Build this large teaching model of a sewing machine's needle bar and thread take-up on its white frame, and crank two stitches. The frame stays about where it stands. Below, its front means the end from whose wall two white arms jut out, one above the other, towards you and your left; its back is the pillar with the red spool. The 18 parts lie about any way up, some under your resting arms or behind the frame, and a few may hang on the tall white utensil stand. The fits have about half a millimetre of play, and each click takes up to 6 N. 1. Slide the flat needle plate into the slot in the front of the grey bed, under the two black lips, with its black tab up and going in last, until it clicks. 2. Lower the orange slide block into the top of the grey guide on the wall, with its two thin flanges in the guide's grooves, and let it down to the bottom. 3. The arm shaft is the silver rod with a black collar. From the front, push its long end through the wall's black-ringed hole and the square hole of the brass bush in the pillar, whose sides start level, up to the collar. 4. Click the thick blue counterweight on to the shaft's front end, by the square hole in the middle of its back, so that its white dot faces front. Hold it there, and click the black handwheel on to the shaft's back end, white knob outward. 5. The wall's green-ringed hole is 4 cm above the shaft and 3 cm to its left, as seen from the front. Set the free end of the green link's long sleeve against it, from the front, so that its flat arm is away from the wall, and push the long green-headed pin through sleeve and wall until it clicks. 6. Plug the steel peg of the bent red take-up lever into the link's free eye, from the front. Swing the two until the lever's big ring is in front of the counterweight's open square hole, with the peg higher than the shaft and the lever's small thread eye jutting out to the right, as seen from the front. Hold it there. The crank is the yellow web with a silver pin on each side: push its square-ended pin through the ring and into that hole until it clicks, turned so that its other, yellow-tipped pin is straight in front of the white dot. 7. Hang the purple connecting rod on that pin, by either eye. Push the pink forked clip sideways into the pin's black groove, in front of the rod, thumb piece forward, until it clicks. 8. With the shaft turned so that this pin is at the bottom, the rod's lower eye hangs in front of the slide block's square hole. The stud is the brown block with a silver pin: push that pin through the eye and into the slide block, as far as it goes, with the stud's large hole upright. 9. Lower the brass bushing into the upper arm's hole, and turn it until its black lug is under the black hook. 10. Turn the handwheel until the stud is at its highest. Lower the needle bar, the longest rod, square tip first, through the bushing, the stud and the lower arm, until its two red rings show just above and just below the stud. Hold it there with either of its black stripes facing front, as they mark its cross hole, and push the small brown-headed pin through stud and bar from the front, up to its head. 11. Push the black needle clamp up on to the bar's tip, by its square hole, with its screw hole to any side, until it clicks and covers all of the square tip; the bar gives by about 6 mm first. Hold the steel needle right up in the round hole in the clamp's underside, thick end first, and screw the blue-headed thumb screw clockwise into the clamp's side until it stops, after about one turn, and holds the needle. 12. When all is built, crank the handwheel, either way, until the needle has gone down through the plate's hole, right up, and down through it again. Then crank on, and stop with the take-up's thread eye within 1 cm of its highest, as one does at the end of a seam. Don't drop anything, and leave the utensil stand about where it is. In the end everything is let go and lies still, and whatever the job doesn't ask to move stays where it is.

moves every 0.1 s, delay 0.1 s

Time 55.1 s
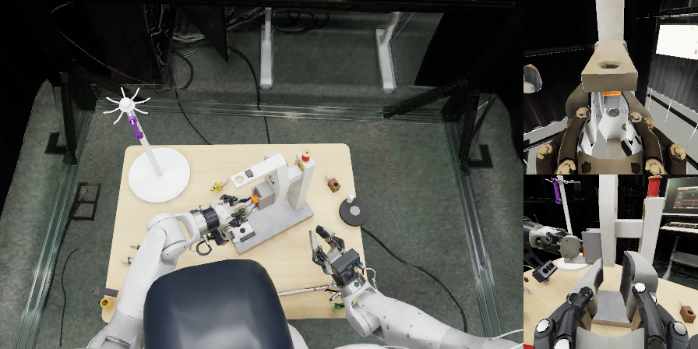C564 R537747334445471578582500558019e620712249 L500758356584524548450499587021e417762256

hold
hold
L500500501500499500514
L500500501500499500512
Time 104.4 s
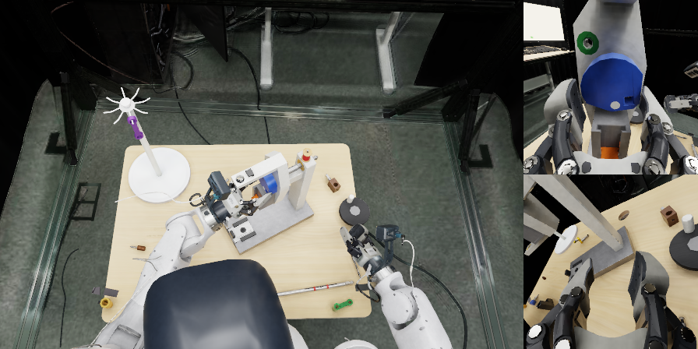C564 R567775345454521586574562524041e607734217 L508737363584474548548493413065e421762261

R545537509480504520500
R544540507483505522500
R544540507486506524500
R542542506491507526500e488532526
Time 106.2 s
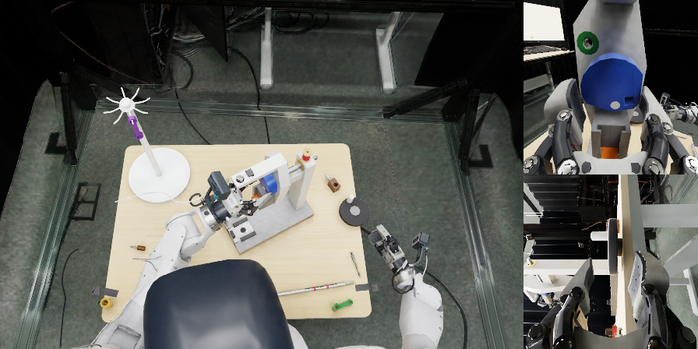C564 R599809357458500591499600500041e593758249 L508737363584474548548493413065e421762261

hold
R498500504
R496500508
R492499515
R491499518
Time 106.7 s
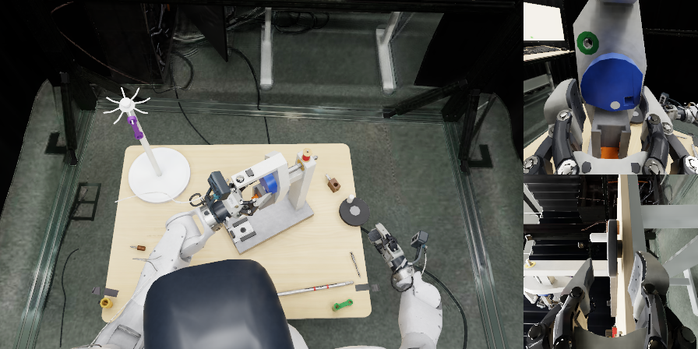C564 R598809359458500591500600499041e593759250 L508737363584474548548493413065e421762261

R493499514
R495499512
R495500511
R495499511
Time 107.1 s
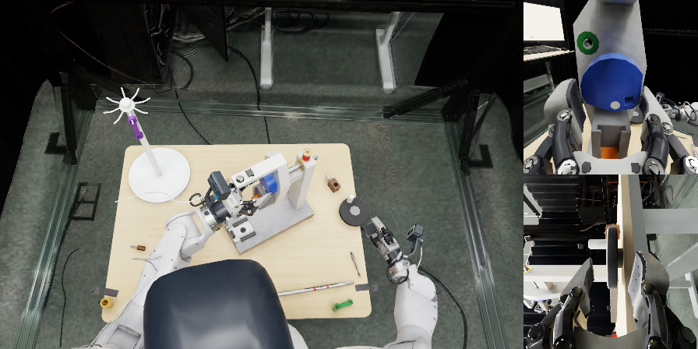C564 R595809364458500591500600500041e592759254 L508737363584474548548493413065e421762261

R497499507
R497500506
R497500506
R496500507
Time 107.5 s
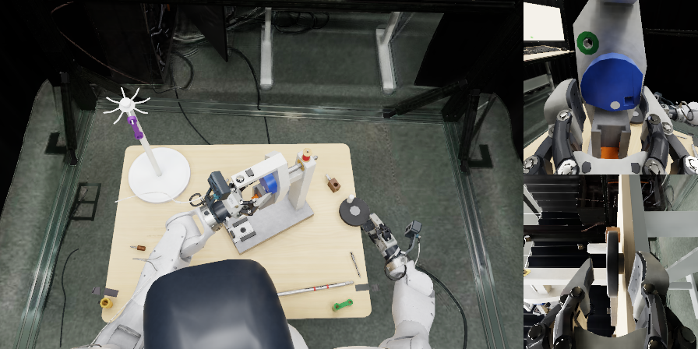C564 R594809367458500591499600500041e591759256 L508737363584474548548493413065e421762261

R496499507
R496500507
R498499504
R499499502
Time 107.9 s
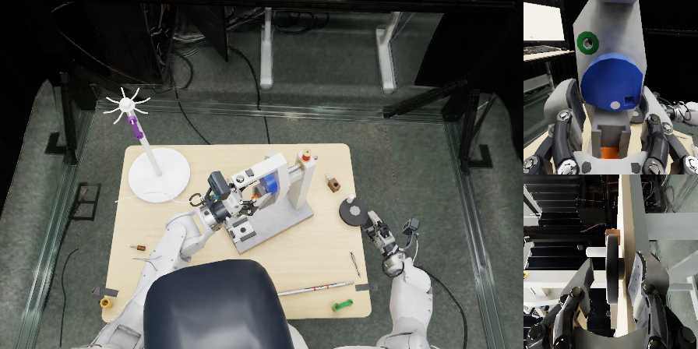C564 R593809369458500591499600500041e590760258 L508737363584474548548493413065e421762261

R499500501500500500460
R500500501500501500460
R499500500500500500472
R498500499500500500486
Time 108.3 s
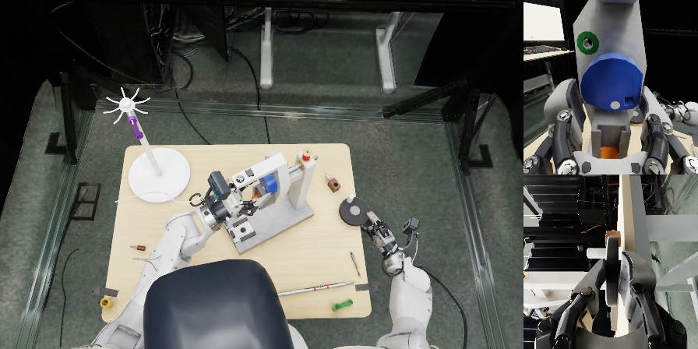C564 R593808369459500591499600500015e590760258 L508737363584474548548493413065e421762261

R499500500500500500486
R500500500500500500486
hold
hold
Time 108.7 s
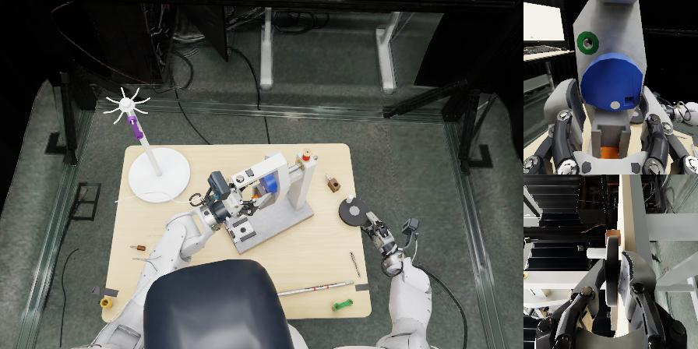C564 R593808369459500591499600500015e590760257 L508737363584474548548493413065e421762261

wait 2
R500495501
R500489501
R500480500
R499475499
R498472499
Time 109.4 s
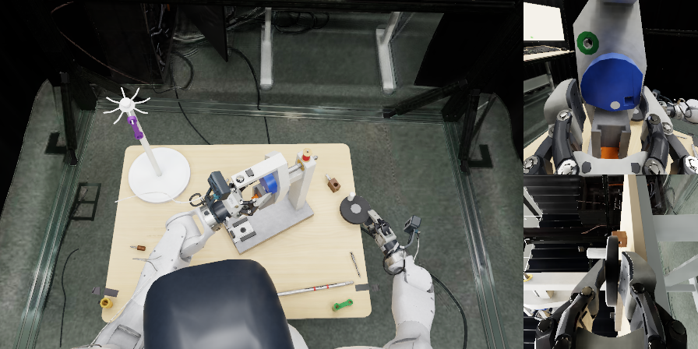C564 R593802370459501591499600499015e593758252 L508737363584474548548493413065e421762261

R498472499
R495473498497500507490
R491473498492500515490
R483475498488500521490
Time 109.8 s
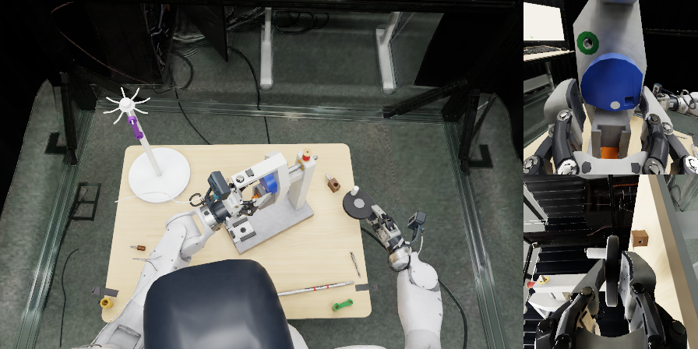C564 R592792369460502592488599493015e597755245 L508737363584474548548493413065e421762261

R478475499487501525490
R473475500486501527490e495503482
R472474501485500527490e492506485
R472469504485500526490
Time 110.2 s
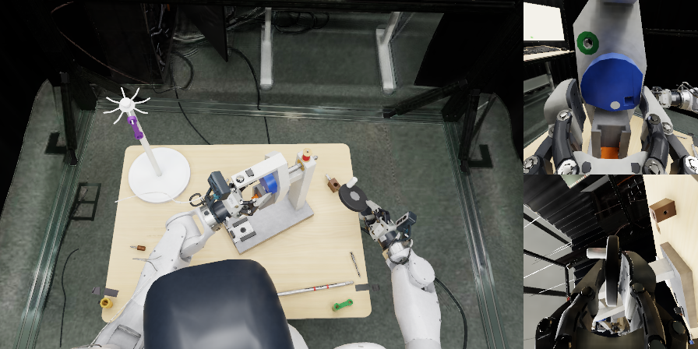C564 R584785370460506592456586475015e598755239 L508737363584474548548493413065e421762261

R472466506485501526490
R469461507485501525490
R468459508484500525490
R468453510485500523490
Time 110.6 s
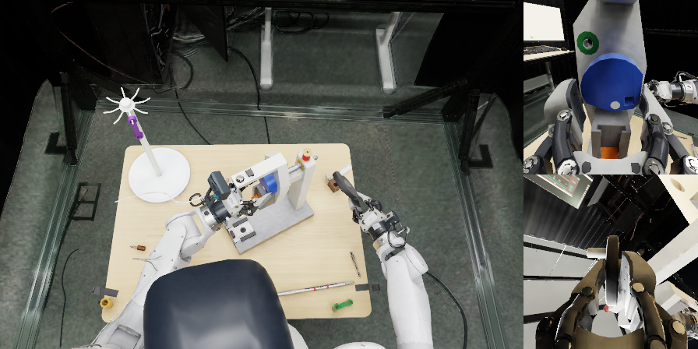C564 R574774373459514590427555459015e594757237 L508737363584474548548493413065e421762261

R470449512485500521490
R471448513486500518490
R473449513487501515490
R475456510488502513490
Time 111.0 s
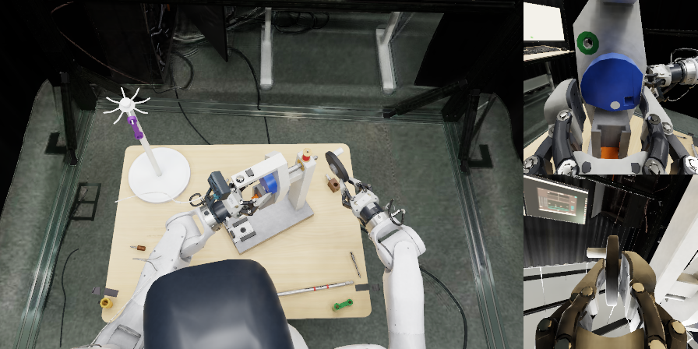C564 R562755378455524586414516451015e590761245 L508737363584474548548493413065e421762261

R476461507489501511490
R477474500493500507490
R478483495497500504490
R486494495498500503490
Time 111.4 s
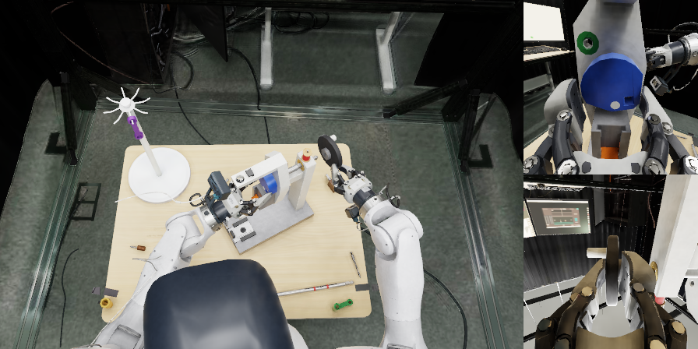C564 R553746379454529584412500452015e589761253 L508737363584474548548493413065e421762261

R494496498
R499498500
R499498500
R499498500
R499498500
hold
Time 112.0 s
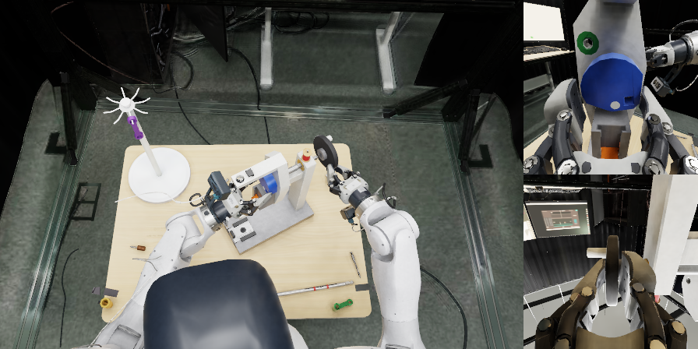C564 R552745378453529584412498452015e588762253 L508737363584474548548493413065e421762261

hold
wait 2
R498501499503500500490
R496502498505500499490
R495504496
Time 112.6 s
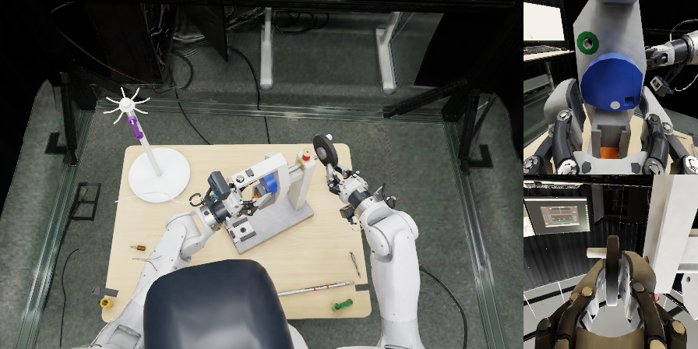C564 R551744378454525585412501452015e588762253 L508737363584474548548493413065e421762261

R494503496
R494501496
R494502496
R494502496
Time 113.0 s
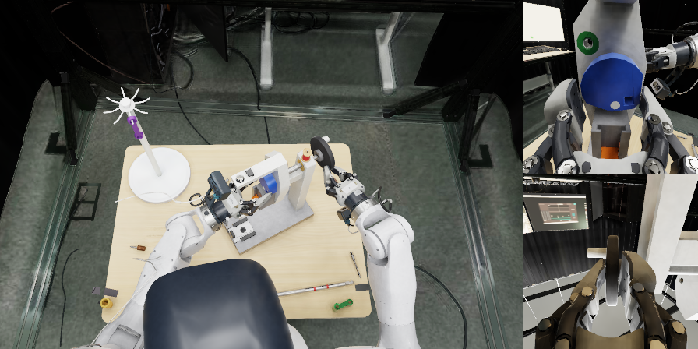C564 R549745377454525585412501452015e587763251 L508737363584474548548493413065e421762261

R494501497
R497500498
R498500498
R498500498
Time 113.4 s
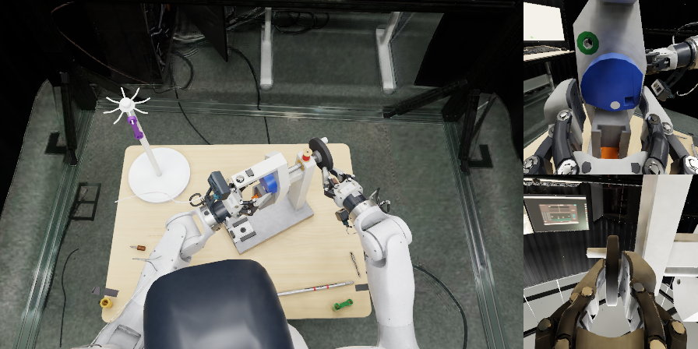C564 R548745376454526585412501452015e587763251 L508737363584474548548493413065e421762261

R498500499
R498499499
R498499499
R498499499
R498500499
R498500499
R498499499
R498499499
R498500499
R498500499
R494499497501498500490
R491499495501497500490
R489500494501496500490
R489499494501496500490
R488499494500495500490
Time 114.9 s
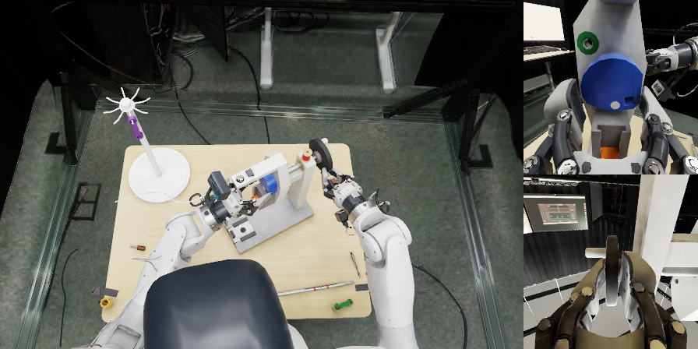C564 R548745376454525585412501452015e587763250 L508737363584474548548493413065e421762261

R486499493500494500490
R485499492501494500490
R483498492501494500490
R484498493501494500490
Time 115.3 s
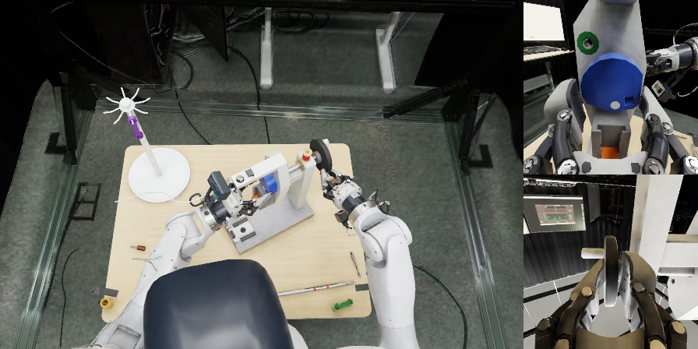C564 R547746375452526584413502450015e587763250 L508737363584474548548493413065e421762261

R485498493501495500490
R486497494501495501490
R486497494501496501490
R486497494501496501490
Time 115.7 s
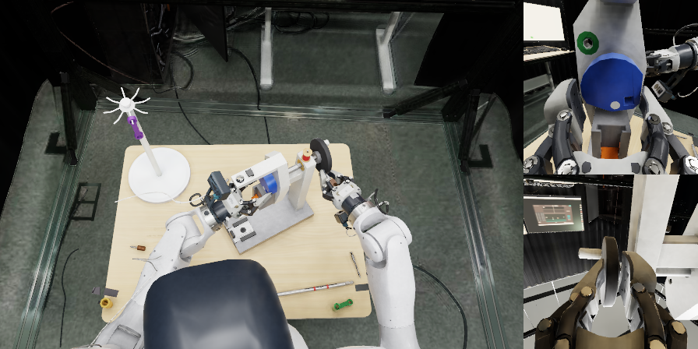C564 R547746375451526583414502449016e588762250 L508737363584474548548493413065e421762261

R487497494501496501490
R487497494501496501490
R487497494501496501490
R487496495501496501490
R487496495501496501490
R487497494501496501490
R487497494501496501490
R487496495501496501490
R487496495501496500490
R489497495502495500490
R490497496503494499490
R493497498504492497490
R495498499505492496490
R495497499504494498490
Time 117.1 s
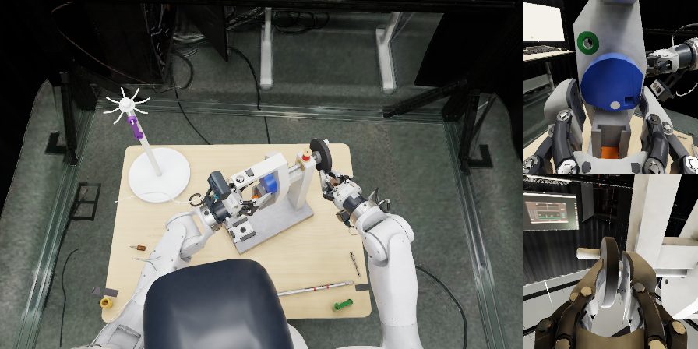C564 R547746375448526582417506445016e589762250 L508737363584474548548493413065e421762261

R496498500503495498490
R498498500504495497490
R499498501504495497490
R496498499502496499490
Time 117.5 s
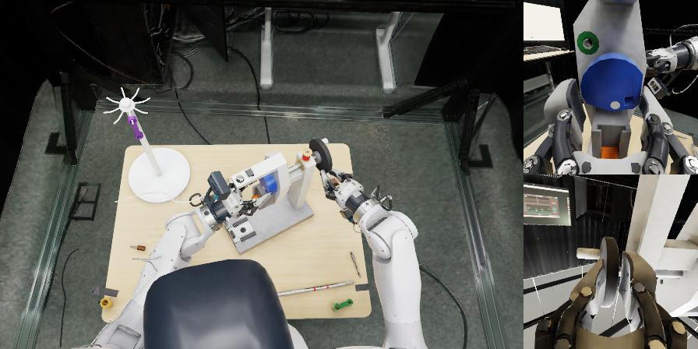C564 R547746376445524580420512441016e590760251 L508737363584474548548493413065e421762261

R493498497
R493498496
R493498497
R494498497
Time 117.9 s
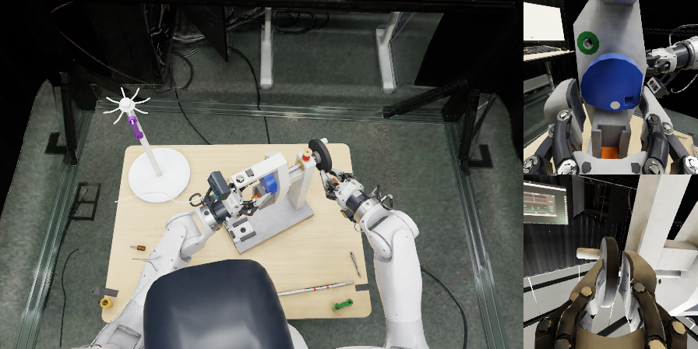C564 R546746375443524579421513440016e591760252 L508737363584474548548493413065e421762261

R497499498
R497499499
R497498499
R497498499
R497498499
R497498499
R497498499
R498499499
R498499499
R498499499
R498499499
R495499497
R493499496
R491499495
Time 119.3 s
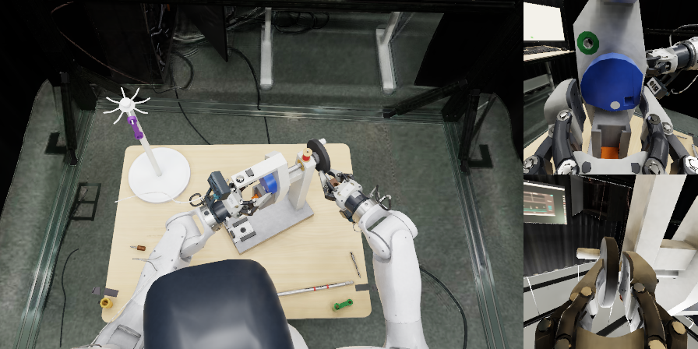C564 R546746375444524579421513440016e591760251 L508737363584474548548493413065e421762261

R489499494
R490499494
R490498495
R494499497
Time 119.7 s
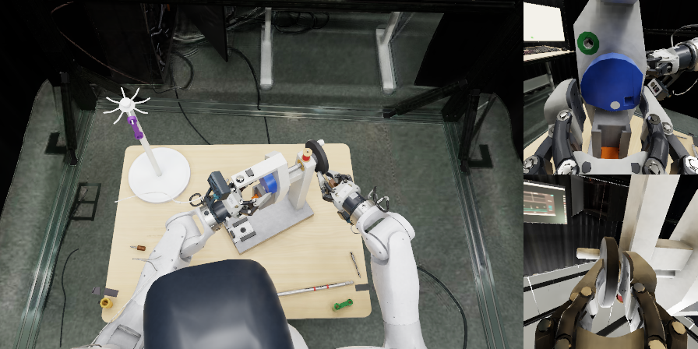C564 R545746375444524579421513440016e590761251 L508737363584474548548493413065e421762261

R495499497
R495499497
R496499498
R496499498
R496499498
R496499498
R496499498
R496499498
R496499498
R496499498
R498499499
R500500500500500500490
R500500500500500500514
R499500500500500500512
R499500500500500500510
R503503501
